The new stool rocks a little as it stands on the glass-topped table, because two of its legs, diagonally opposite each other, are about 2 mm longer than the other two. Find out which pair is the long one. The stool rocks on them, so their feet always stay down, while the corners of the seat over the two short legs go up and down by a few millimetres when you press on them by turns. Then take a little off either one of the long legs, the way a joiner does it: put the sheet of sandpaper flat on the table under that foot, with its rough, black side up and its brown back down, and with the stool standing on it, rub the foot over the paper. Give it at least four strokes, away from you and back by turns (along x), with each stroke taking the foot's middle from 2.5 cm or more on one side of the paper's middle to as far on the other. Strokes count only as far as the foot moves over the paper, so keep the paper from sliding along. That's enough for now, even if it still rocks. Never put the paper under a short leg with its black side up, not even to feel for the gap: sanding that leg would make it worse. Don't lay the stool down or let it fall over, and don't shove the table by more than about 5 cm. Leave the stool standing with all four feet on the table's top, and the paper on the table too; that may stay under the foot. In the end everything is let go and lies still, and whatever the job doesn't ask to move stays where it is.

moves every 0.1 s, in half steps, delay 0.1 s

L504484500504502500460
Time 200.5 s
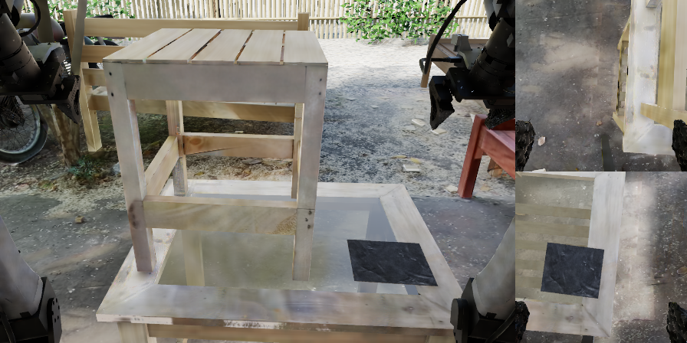C527 R589562410498588547600501503094 L413560409501588548600498502094

L507470499510506499460
L516432500523514497460
L528396500532520495460
L540372495539528492460
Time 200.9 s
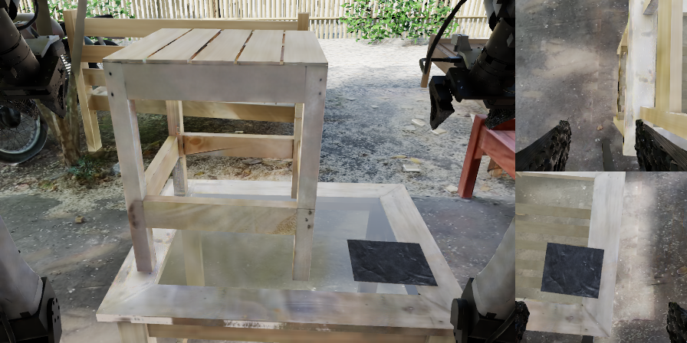C527 R589562410498588547600501503094 L414555410502585553600498500036

L544368491540530490474
L558384491536532489491
L570396494534534489500
L585424496529532489500
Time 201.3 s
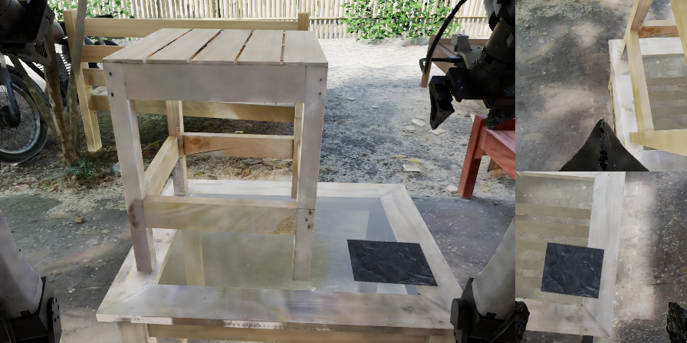C527 R589562410498588547600501503094 L419534410510569571599498488000

L597444500527530490500
L595456503526526492500
L588456506530518492500
L582456510534510492500
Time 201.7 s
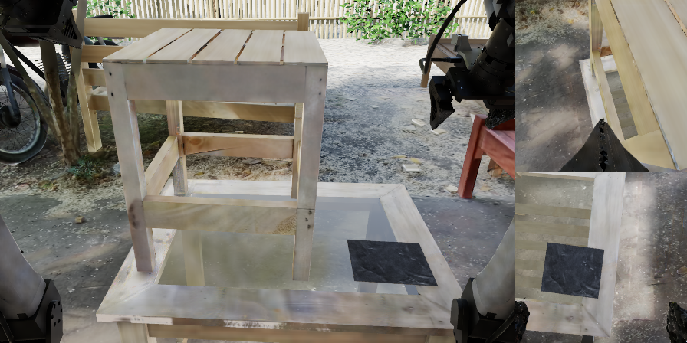C527 R589562410498588547600501503094 L434528411525562574595497470000

L565460512532504493500
L547478518530498492500
L535496524528494491500
L519496520523492492500
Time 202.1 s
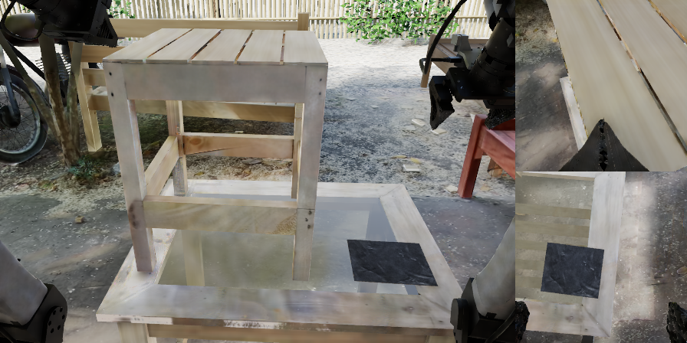C527 R589562410498588547600501503094 L447529411533556576592499462000

L515492518523494492500
L511506518517494494500
L510516515515496495500
L507516508507498495500
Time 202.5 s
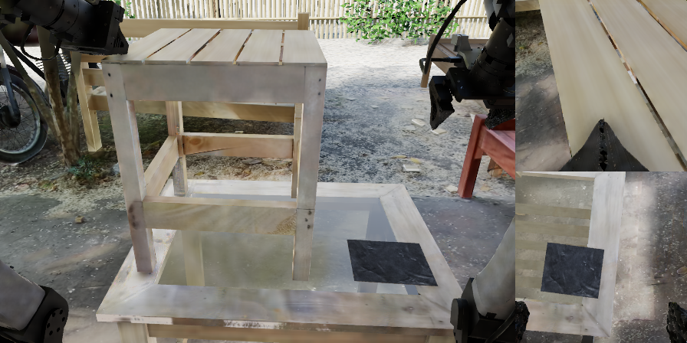C527 R589562410498588547600501503094 L450531413532547582593501463000

L502524508
L498528508
L496532502
L491534500493500501500
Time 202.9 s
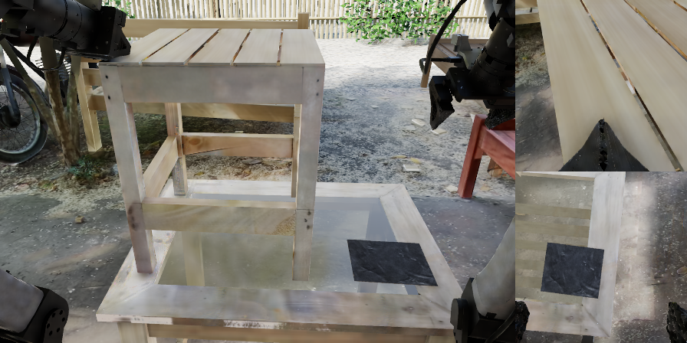C527 R589562410498588547600501503094 L450531414533542585593501463000

L487536499491500500500
L483538497490500501500
L486538497487500502500
L484540496486498504500
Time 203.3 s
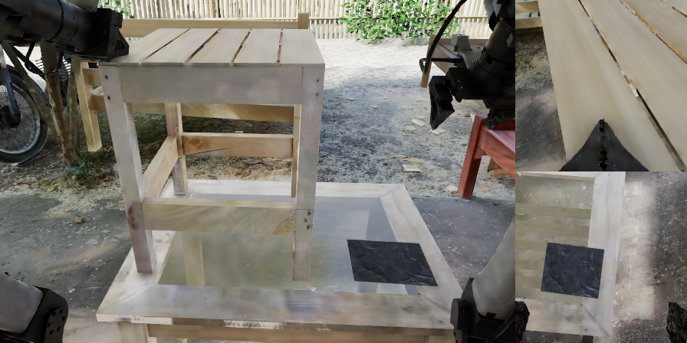C527 R589562410498588547600501503094 L449531414535539585593500462000

L482542495485498505500
L484542496485498505500
L485542494485498505500
L490542494485498505500
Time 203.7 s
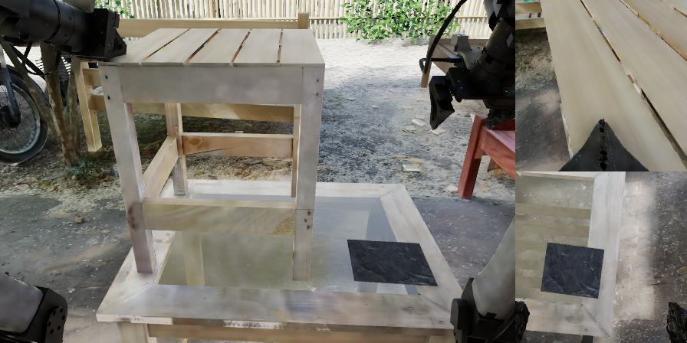C527 R589562410498588547600501503094 L448531414535539585593499462000

L491542492485498505500
L490542494485498505500
L490542494485498505500
L490540494485498505500
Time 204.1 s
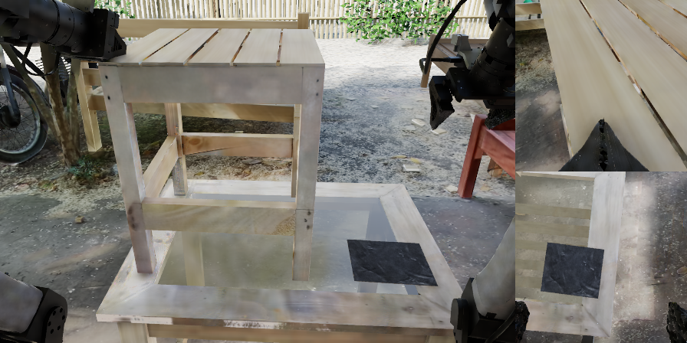C527 R589562410498588547600501503094 L448531414535538585592500462000

L491536495485496505500
L491536495485496505500
L491536495485496505500
R500506500499506502476 L492522493485496505500
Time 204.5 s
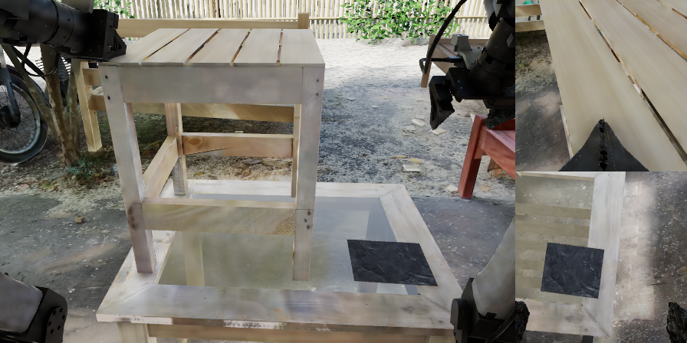C527 R589562410498588547600501503094 L448531414536538585592500461000

R500514500499510502476 L494506490485496505500
R499530502495522504487 L505480475489502507500
R498536503497534505500 L517454462492508509500
R499538506500542504500 L534452444502520513500
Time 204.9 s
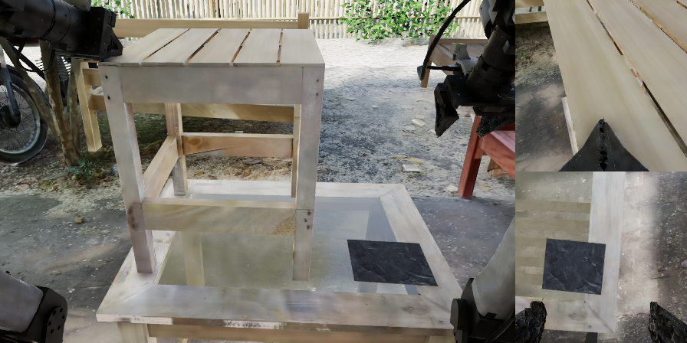C527 R589567410498591542600503498071 L448531412534544583593500462000

R503536506502550505500 L547454430513530514500
R508518507505540503500 L533462438517524510500
R507516508508542502500 L532456435525526509500
R507522508506544501500 L535452430529530510500
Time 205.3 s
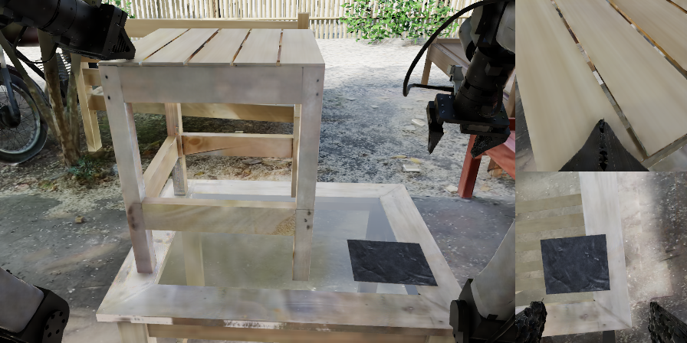C527 R588575410502593537598505482071 L454531406541550576587504451000

R503520506506538501500 L534458441526528508500
R505524507503542502500 L540470442526528510540
R507528508503546502500 L543484444527530513540
R505522507503538502500 L537486459525524509540
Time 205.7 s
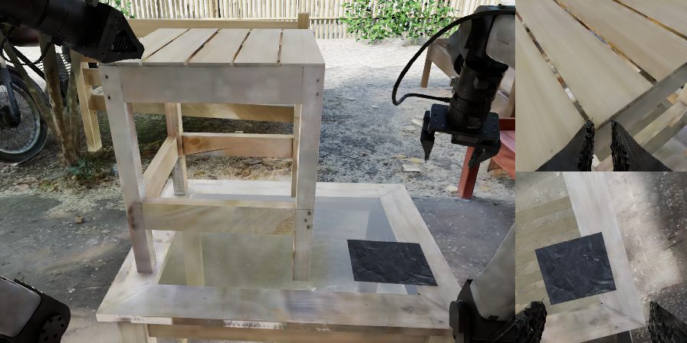C527 R588581410508593535593506463071 L461530394550547572576515437027

R506526506502538504500 L531492474530518508540
R507530508501542503500 L535502483537514507540
R505530507501536503500 L540496486537516503524
R504534509499538502500 L543490492542514499508
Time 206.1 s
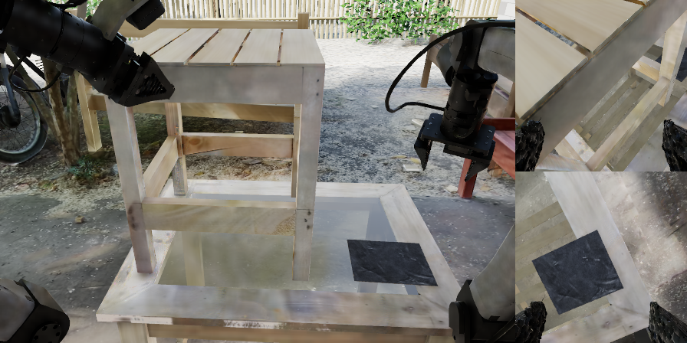C527 R587586410511594532585508448071 L468539387556551566562527426084

R506538510499540502500 L544482504547512494500
R504536509497538501500 L546482501543514492500
R505540507496540502500 L550484501545514493500
R505540507496542502500 L555484501546514492500
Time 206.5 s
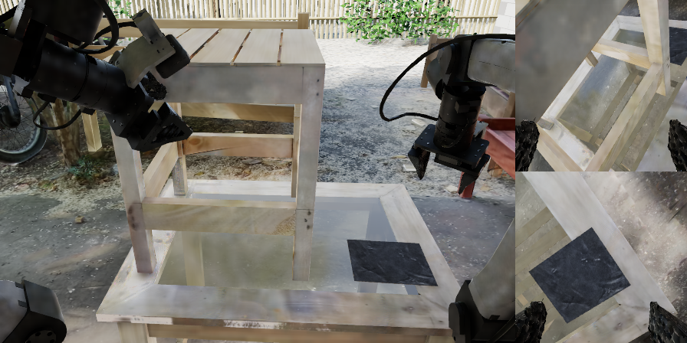C527 R587591410513595527575508435071 L474549384557549565551542424089

R504538505497538501500 L549480498543514490500
R504542505495540502500 L546482503547510490500
R504546505495544502500 L546484508550508489500
R505538503496538500500 L538476506544506488500
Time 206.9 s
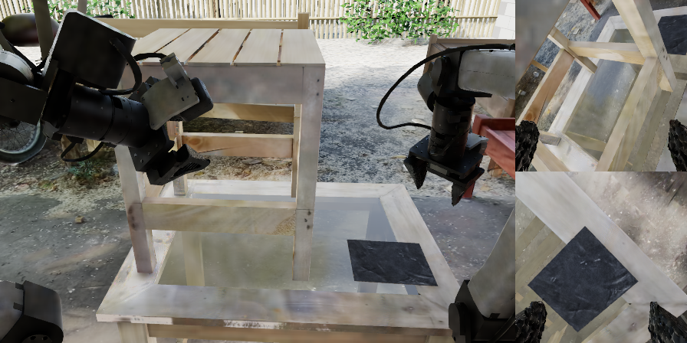C527 R586597411515596522562508422071 L481560383560545566538556427089

R503542502495540502500 L538478510545504489500
R503544502495542502500 L539478513550502489500
R504538500496536500500 L534476510544502488500
R503544499495538502500 L535480508544502491500
